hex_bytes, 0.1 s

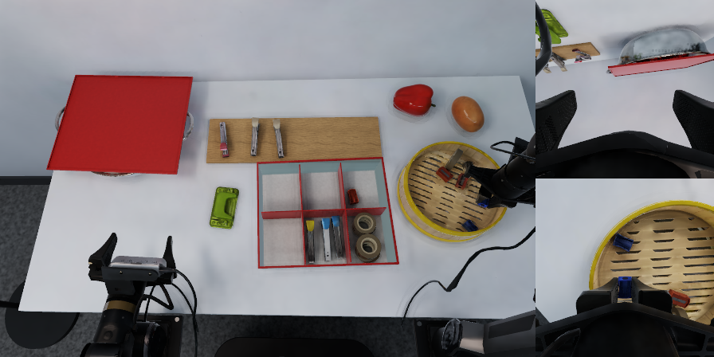R 415 777 266, -2 100 -2, -87 -1 49, 17. L -282 709 168, -1 37 93, -99 -12 4, 100. Camera 854, -5 92 38, 100 5 0

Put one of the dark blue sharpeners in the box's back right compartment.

83198081E7D881675DFFF800800800800800800000
